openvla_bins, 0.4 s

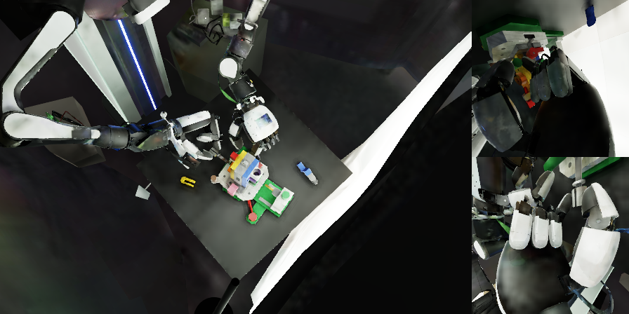R -66 -17 1219, 28 50 82, -66 72 -22, 16, tips 37 94 68, 39 51 73, 22 74 5, 36 74 -9, 47 74 -25. L 22 -23 1226, -52 80 29, 80 58 -15, 13, tips 43 -91 73, 42 -49 75, 28 -73 16, 41 -70 3, 56 -67 -11. Camera 1244, 0 -27 -96

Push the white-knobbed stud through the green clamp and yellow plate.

128 128 129 129 126 128 0 128 128 128 128 128 128 128 128 128 128 128 128 128 128 128 126 128 129 129 128 130 0 128 128 128 128 128 128 128 128 128 128 128 128 128 128 128
